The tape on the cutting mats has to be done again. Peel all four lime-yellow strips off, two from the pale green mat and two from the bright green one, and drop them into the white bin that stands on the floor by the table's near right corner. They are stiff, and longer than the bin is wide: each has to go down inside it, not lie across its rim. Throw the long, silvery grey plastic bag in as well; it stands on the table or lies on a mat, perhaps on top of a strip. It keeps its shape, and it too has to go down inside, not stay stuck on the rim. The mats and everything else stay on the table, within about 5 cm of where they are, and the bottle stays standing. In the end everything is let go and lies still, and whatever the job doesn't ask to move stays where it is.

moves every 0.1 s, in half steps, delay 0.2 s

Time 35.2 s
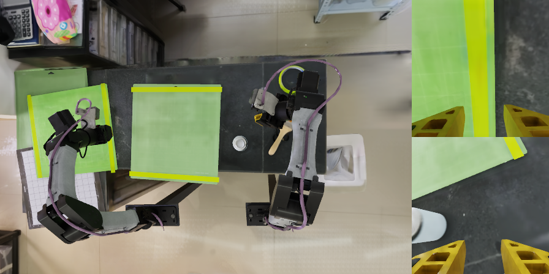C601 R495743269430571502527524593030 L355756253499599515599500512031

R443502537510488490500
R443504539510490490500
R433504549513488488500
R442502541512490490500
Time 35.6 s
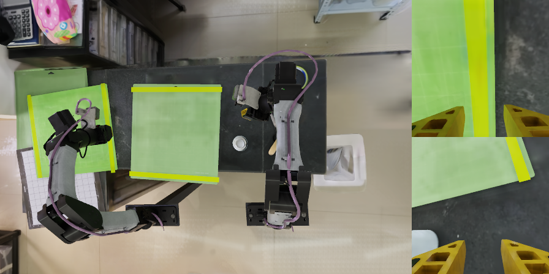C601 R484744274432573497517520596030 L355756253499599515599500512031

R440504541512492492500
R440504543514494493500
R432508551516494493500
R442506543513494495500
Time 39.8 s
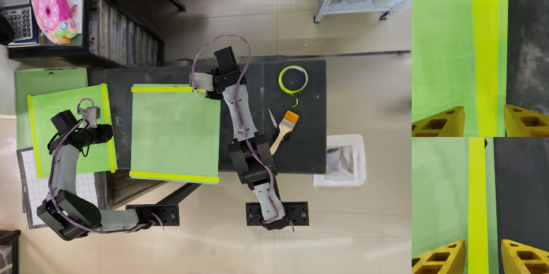C601 R450762293436577502503500600030 L353761255497598518599501514031

R504526489 L504536489495498497500
R504522489 L507532487493498496500
R504518489 L504526489493498496500
R505514487496500499495 L505524487493498496495
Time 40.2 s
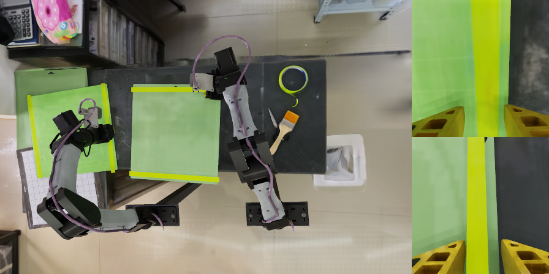C601 R450763293436577502503500600030 L353763255497598518599501514031

R504514489496500499495 L505524487495498497495
R505514487496500499494 L504522489495498497494
R504514489496500499494 L504520489495498497494
R504514491496500497495 L506516489495498497494
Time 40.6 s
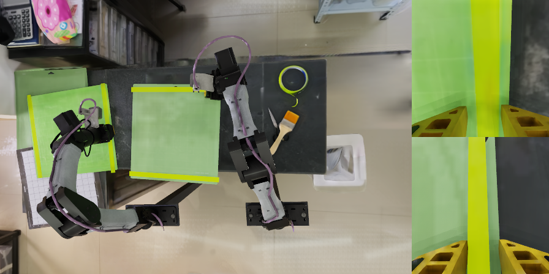C601 R450764292436577501503501600026 L353764255497598518599501514026

R504514489497498495494 L506516489495498497494
R505514487497498495494 L510516490495500495494
R505514487495498495495 L510514490495500495494
R505512487495498495494 L512514490495500495494
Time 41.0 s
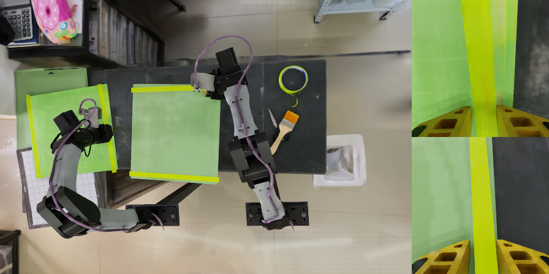C601 R450764293434575502504500600020 L352764255495598518599502514018

R504512491497498495494 L512514490495500495495
R504512491497500495494 L514514491495500495495
R504512491497500495495 L514514491495500495507
R504512491497500495507 L514514491495502495500
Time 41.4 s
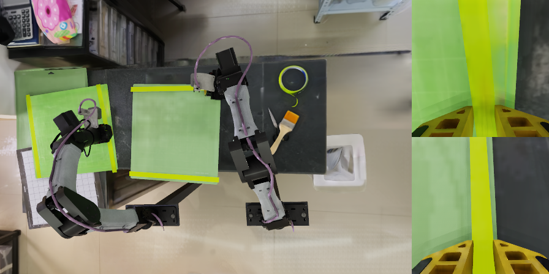C601 R450764293434575502503500600016 L351764255495598518599502515017

R504512491495500495500 L512514490495502495500
R504512491495500495500 L512514490495502495500
R504512491495500495500 L514514491495502495500
R504512491495500495500 L514514491495502495500
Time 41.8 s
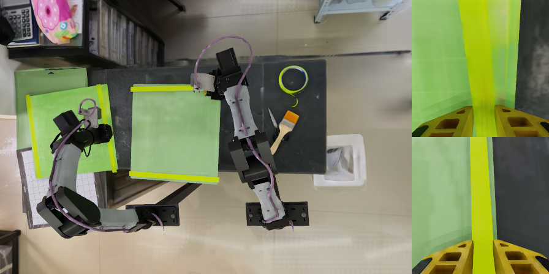C601 R450764293434575502503500600016 L351764255495598518599502515017

R504512491495500495500 L514514491495502495500
R504512491495500495500 L512514490495502495500
R504512491495500495500 L512514490495502495500
R504510491495500495500 L514514491495502495500
R504510491495500495500 L514514491495502495500
R504510491495500495500 L514514491495502495500
R504510491495500495500 L512514490495502495500
R504510491495500495500 L514514491495502495500
R504510491495500495500 L514516491495502495500
R504486491495500495500 L512514490495502495500
R504460491495500495500 L512514490495502495500
R513434488493502494500 L514514491495502495500
R523408486490506498500 L514514491495502495500
R528388492492506500500 L514514491495502495500
R548382496492514507500 L514514491495502495500
R564382507498522510500 L512514490495502495500
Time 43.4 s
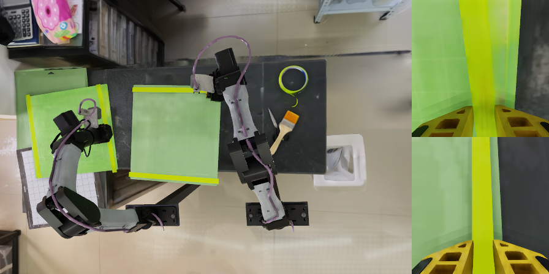C601 R452763289439579497504507600016 L351764255495598518599502515017

R581390511498530512500 L512514490495502495500
R589404504493534513500 L514514491495502495500
R584418499493536513500 L514514491495502495500
R574424497493534515500 L514514491495502495500
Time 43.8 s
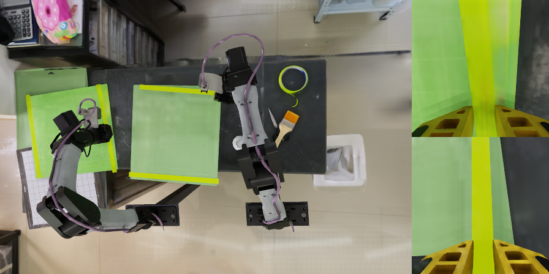C601 R462755287441581496513515598016 L351764255495598518599502515017

R572424499495534515500 L514514491495502495500
R573420503499536516500 L512514490495502495500
R571422503501536516500 L512514490495502495500
R573422503503538517500 L514514491495502495500
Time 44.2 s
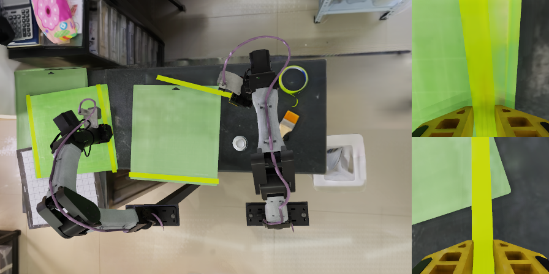C601 R477753283441581497530525592016 L351764255495598518599502515017

R573422505505538517500 L514514491495502495500
R566424506507536518500 L514514491495502495500
R570424506508538518500 L514514491495502495500
R572424507510540519500 L514514491495502495500
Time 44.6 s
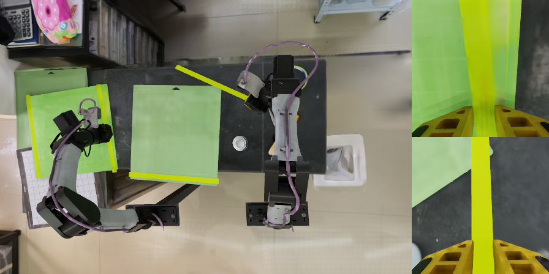C601 R489751281441581502544530584016 L351764255495598518599502515017

R567426510513538517500 L512514490495502495500
R571426513517538516500 L514514491495502495500
R573426513519538514500 L514514491495502495500
R570428515520538512500 L514514491495502495500
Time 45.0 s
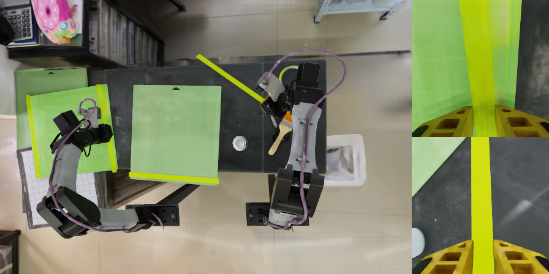C601 R503748277441580510560535572016 L351764255495598518599502515017

R576426516522540511500 L514502491495502495500
R580428517523540509500 L512488490495502495500
R576430516525538507500 L514478491495502495500
R581430515525538505500 L516462493495502495500
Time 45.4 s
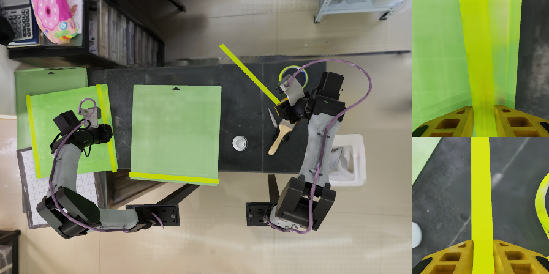C601 R515746275443580520572537558016 L351764255495598518599502515017

R581430511526538503500 L518444493495502493500
R581432511526536501500 L519434496497500493500
R584434507527538499500 L520420502
R587436504525538497500 L520406510507496497500
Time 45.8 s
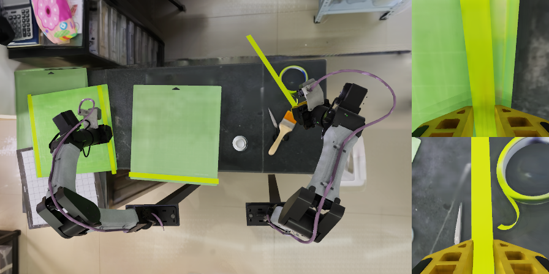C601 R528744272448580531582536544016 L353763253498599514599500516017

R585436503524536495500 L519398518510496500500
R592440501522538492500 L536408522513490497500
R595446497520538490500 L553424521511484494500
R591450493519536488500 L562440517510482492500
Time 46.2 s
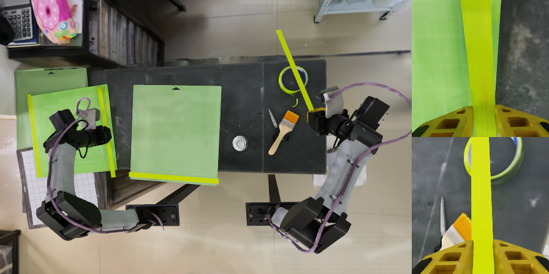C601 R540742268455580541589536528016 L355757252501599510598497518017

R590460488512536484500 L568442518508480491500
R591468484506534481500 L568442518508476491500
R582470487504530480500 L562442517509478494500
R577488483496526479500 L566440518509478496500
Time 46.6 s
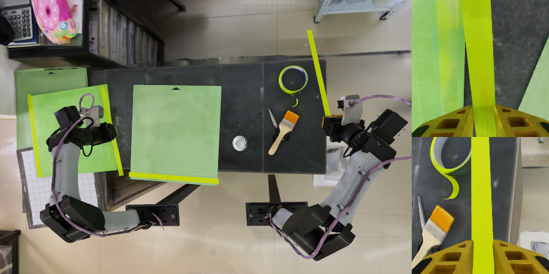C601 R551743264466582545594533511016 L364753253505599510597493525017

R571506482486520477500 L571438521509476496500
R557504489490516481500 L559442519509480498500
R556522485483510482500 L563442521509478498500
R555532483477508483500 L568440524508478500500
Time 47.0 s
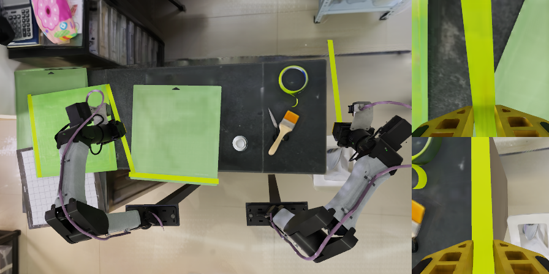C601 R560747258477589539597526499016 L375751255507599508594490534017

R551520490483506484500 L554440524510482500500
R551522488481502484500 L562438527512482502500
R553522489479498481500 L564438526512478502500
R550512496485498483500 L552440523512480502500
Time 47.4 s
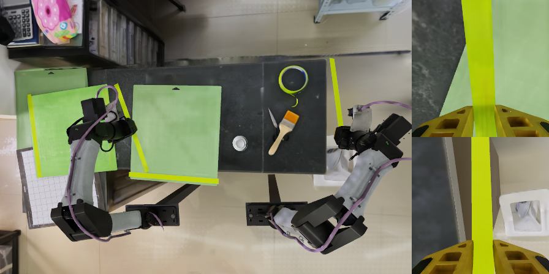C601 R563757252481596523597521493016 L386749256509599506591490540017

R550522488481496484500 L563438523512482502500
R550528484477492483500 L567440522512480502500
R546518493485494485500 L553444519512482502500
R546524487481490486500 L564444517512482502500
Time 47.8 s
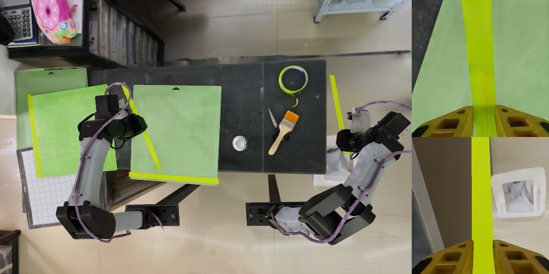C601 R567765247485599505598516492016 L396747258509599505588490547017

R547528481479488485500 L566446516510478502500
R545518491484490487500 L554448517510480502500
R544526485481490486500 L562450515510480502500
R547528481477488485500 L567454512508478502500
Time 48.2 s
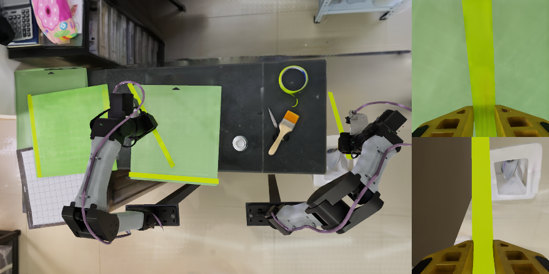C601 R570774241488598487599511495016 L407745259509599506584490553017

R545518491482490486500 L553458511508480502500
R544526483478488487500 L563460511508480500500
R546528475476486487500 L567462510506476499500
R544518487482488486500 L553464511506478499500
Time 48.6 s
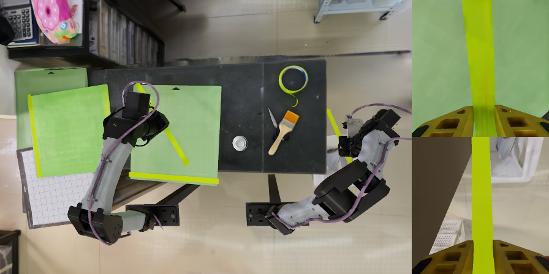C601 R572781235492595471600508500016 L417742260509599508580489558017

R545526479478486487500 L563460513507478497500
R550530478477484485500 L567458512507474497500
R548522487482488486500 L554460513509478498500
R547528481479486485500 L565460513507474495500
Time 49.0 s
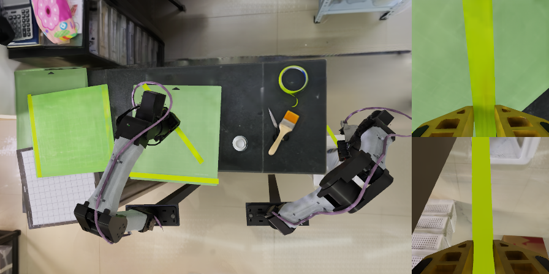C601 R575788228498589455600506507016 L427740260509599508575488565017

R554532478475482483500 L567460514507470495500
R556542475473480480500 L570458519507468495500
R550544476475480483500 L562462515507472495500
R546536483481484484500 L547466510507476497500
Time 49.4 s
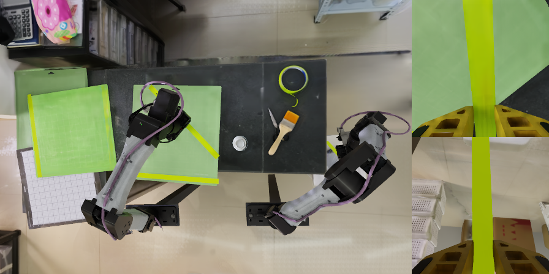C601 R578795221505580440599505515016 L438738262510599509567486573017

R545518499491488486500 L527468508506480499500
R543514511499492485500 L521470508506484499500
R538514514502496488500 L519470508508488502500
R534516515504498491500 L519472508508490502500
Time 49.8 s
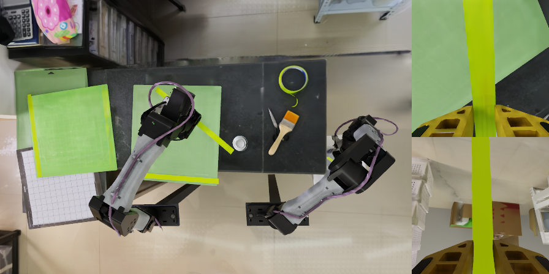C601 R580803215513570430597504523016 L445737263511599510558485580017

R528518514504500493500 L517472508508492502500
R526514514506500493500 L515472507508494502500
R525512516506500493500 L513470507508494502500
R525512516506500493500 L513470507508494502500
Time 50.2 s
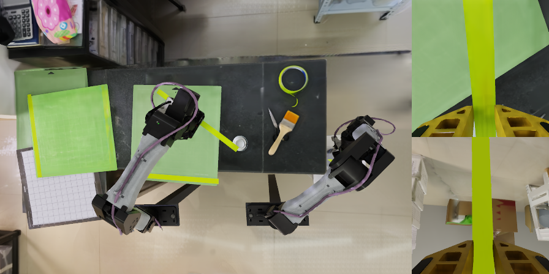C601 R581806214516568429597503525016 L448737263511599510555486582017

R525512516506500493500 L515470507508496502500
R525508516506502493500 L511472506508496502500
R525502517508502493500 L507472506508498502500
R525496519508502493500 L503472505508498502500
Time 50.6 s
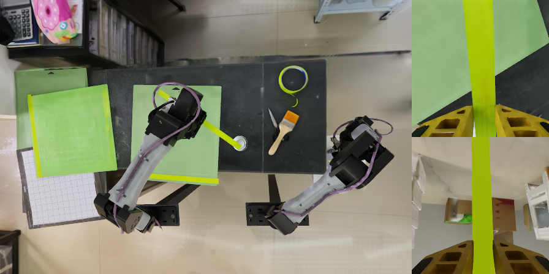C601 R582809214518567428596503526016 L450737264510599510553486584017

R523494519509502494500 L503470505508500502500
R523494519509502494500 L503470505508500502500
R523494519509502494500 L503472507508500502500
R521494517507502495500 L503474505508500500500
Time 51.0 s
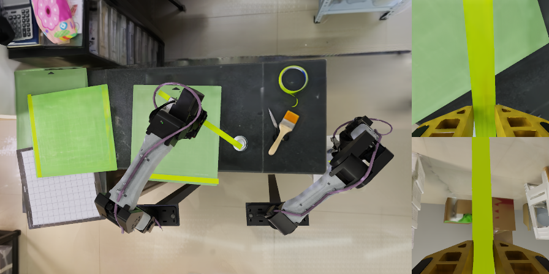C601 R582809214518567428596502527016 L450737264510599510552486584017

R516494513507502497500 L500482502
R509494508 L498488500
R502496502 L498488500
R502496500 L500488500
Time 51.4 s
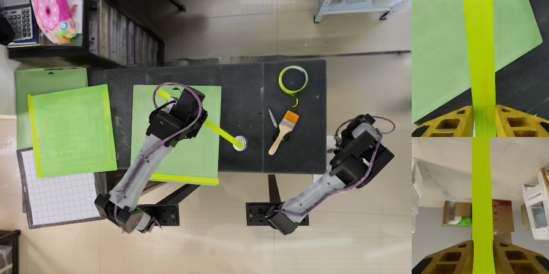C601 R584809216520568430596500527016 L450736264509599513552485584017

R502496500 L500488500
R502496502 L500488500
R502496502 L500490500
R501494504 L500494498
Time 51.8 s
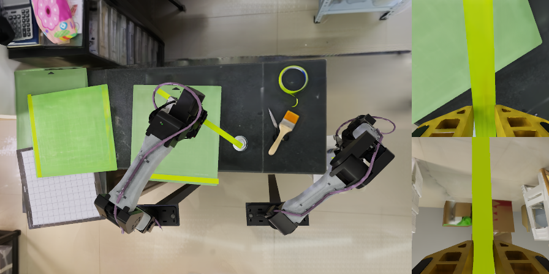C601 R584809216519568430596500527016 L450735264509599513552484584017

R501494504
R502496502 L500504500
L500506500
L500504500
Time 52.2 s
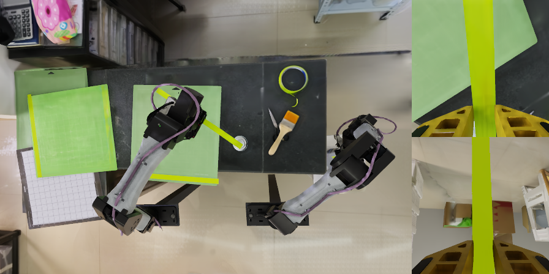C601 R585809216519569430597500526016 L450733264510598515552482584017

L500504498
L500504498
L500504498
L500504498
L500504498
R496530491 L500504498
R493558482 L500504498
R492580478 L500504498
R489574475498500502526 L500504498
R492554482496500501526
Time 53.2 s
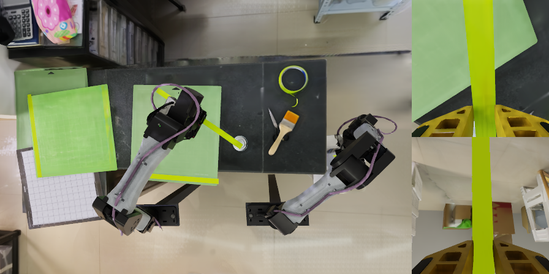C601 R585811216520570431596499526016 L450733264510598514552483584017

R498530491498500498516
R501520496
R497520493
R496520491
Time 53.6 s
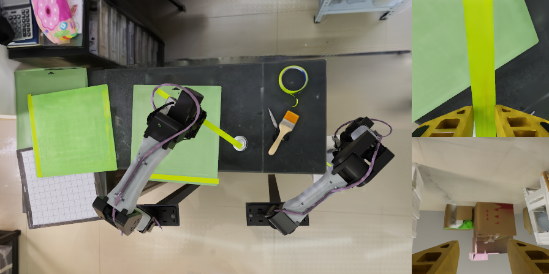C601 R584816215519570431597499526041 L450734264510599514552483584017

R493494496500500508500
R489464504505500515500
R484416517513502525500
R480372528522502533500
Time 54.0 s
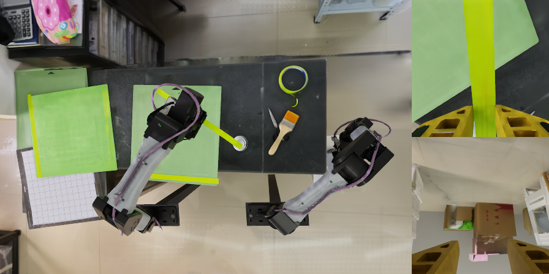C601 R584818214519570431597500526041 L450734264510599514552483584017

R481342541531502535500
R475336544535500538500
R459342532534496542500
R444352523534492544500
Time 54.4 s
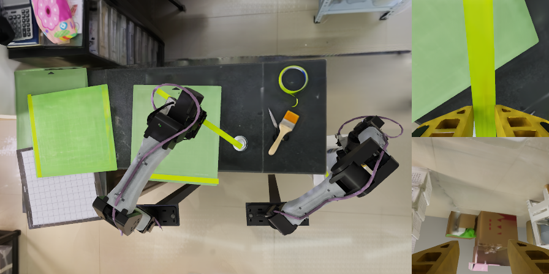C601 R583801219510579439596508526041 L450734264510599514552483584017

R436354515534488544506
R433350517537486540506
R425352519540482535500
R414354519540480533500
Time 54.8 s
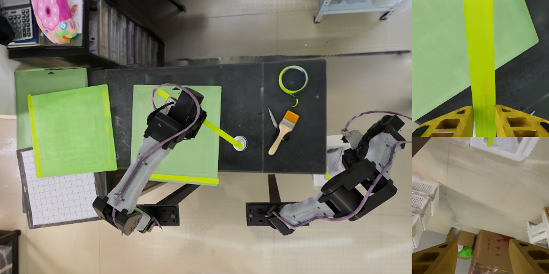C601 R580778224500589455594516531045 L450734264510599514552483584017

R394370521541476531500
R380382526541476529500
R374410525535476528505
R380430526530480525505
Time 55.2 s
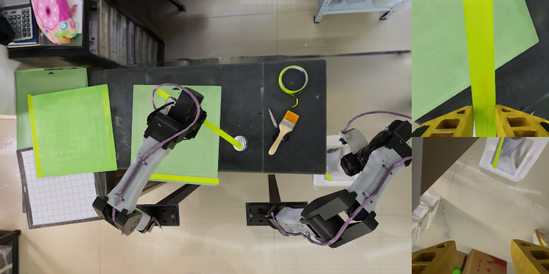C601 R571756227494596473589518543046 L450734264510599514552483584017

R389446522526484522500
R415462515521490519500
R415464515521490517500
R413462517523490515500
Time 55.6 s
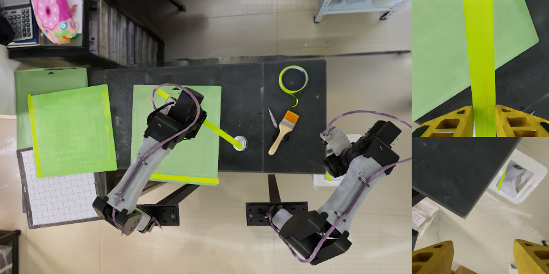C601 R556745231488598485582518555051 L450734264510599514552483584017

R400458518525486516500
R417462515521492515500
R417464515523492515500
R411468514523492515500
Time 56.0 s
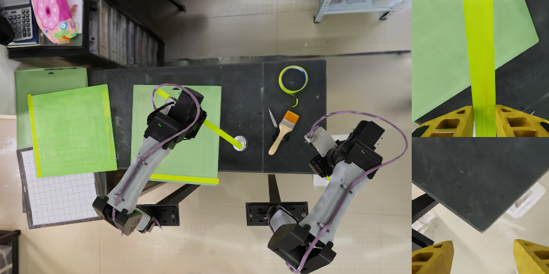C601 R545741233485599493576516563051 L450734264510599514552483584017

R399464516527490516500
R417466515524494513500
R421464518526494514500
R416466519527492516500
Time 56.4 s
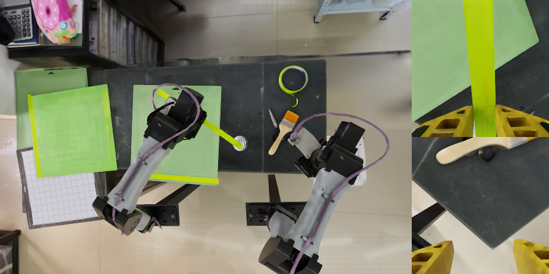C601 R533736235482598501570513570051 L450734264510599514552483584017

R404462521531488517500
R425466519528494514500
R426462521529494516500
R421460524531492517500
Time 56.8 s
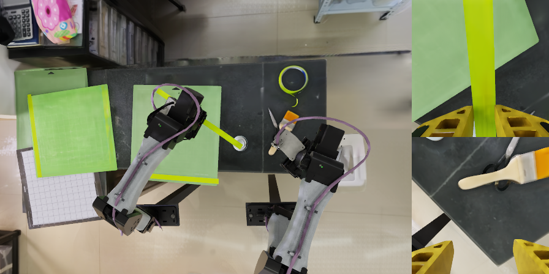C601 R522732236478597509565508576051 L450734264510599514552483584017

R413456525533488517500
R407448524537486520500
R408446522538486522500
R412448520536486522500
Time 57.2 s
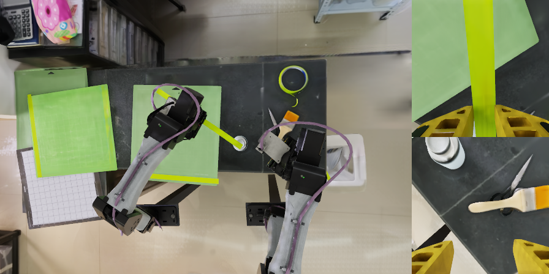C601 R511727238473595518559501581051 L450734264510599514552483584017

R412450518534486523500
R418452520532488523500
R425458517528490524500
R436460515526492522500
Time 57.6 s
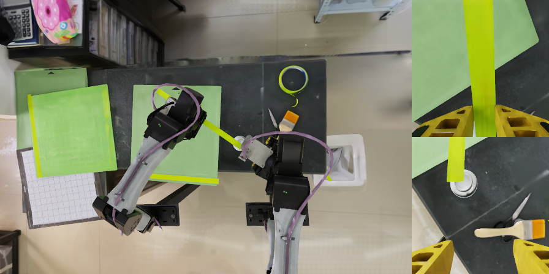C601 R499721239465590528551492586051 L450734264510599514552483584017

R450466514523494519500
R456476515519496516500
R462486517515496515500
R464490517515496515500
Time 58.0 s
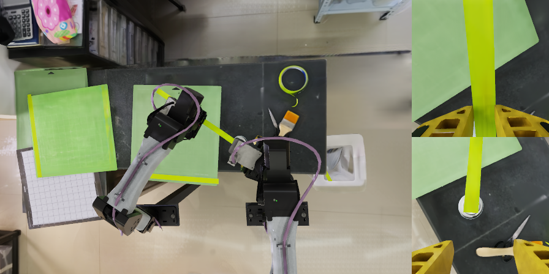C601 R492718240460585533547488587051 L450734264510599514552483584017

R466490517516498513500
R466488517516496513500
R466486517516496513500
R470484518516498513500
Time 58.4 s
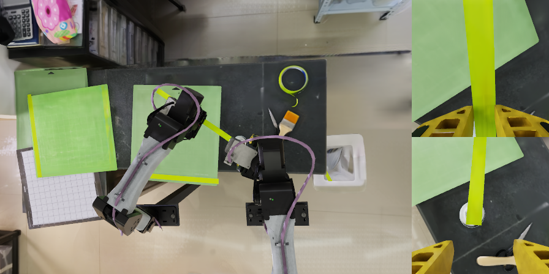C601 R488719241458584534546488588051 L450734264510599514552483584017

R474484515514498513500
R479482514512498511500
R483480511512498511500
R484482509510498510500
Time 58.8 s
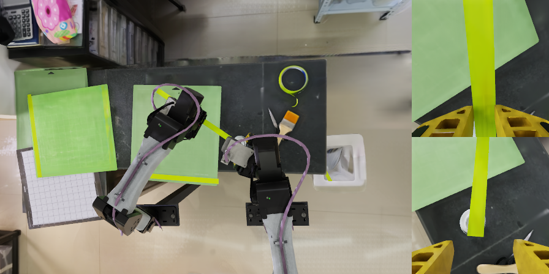C601 R486720242456583535546487588051 L450734264510599514552483584017

R484482509510498510500
R484482509510498510500
R484484507511498508500
R489488504507498508500
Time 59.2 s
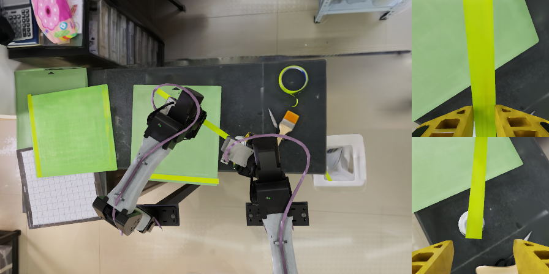C601 R486720243455582536546486588051 L450734264510599514552483584017

R494492501505498505500
R498496502
hold
hold
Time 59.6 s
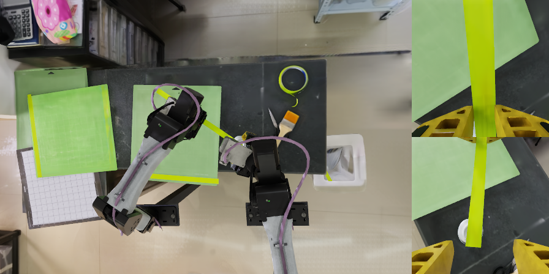C601 R484718243452579539545484588051 L450734264510599514552483584017

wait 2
R496512499500504498500
R491524502500506498500
R484542507502512498500
R483546513504514499500
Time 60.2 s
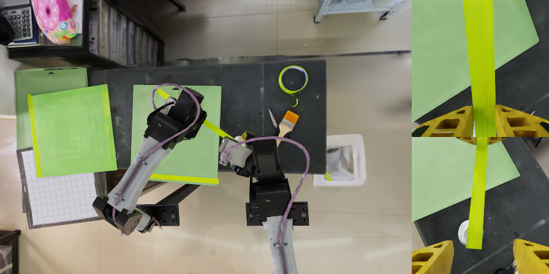C601 R483719243451578539545485588051 L450734264510599514552483584017

R488536518507516497500
R490524527509514498495
R493514533509512498495
R493516531509510498494
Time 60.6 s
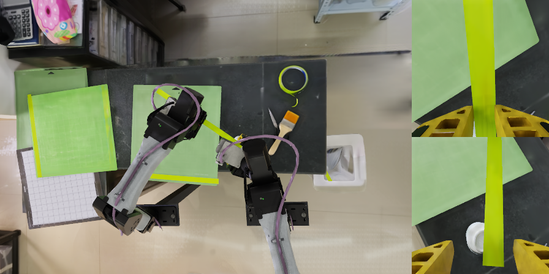C601 R480727242452579538548487587050 L450734264510599514552483584017

R494518527505508497500
R496518522505508497500
R496514522503506496500
R496514522503506496500
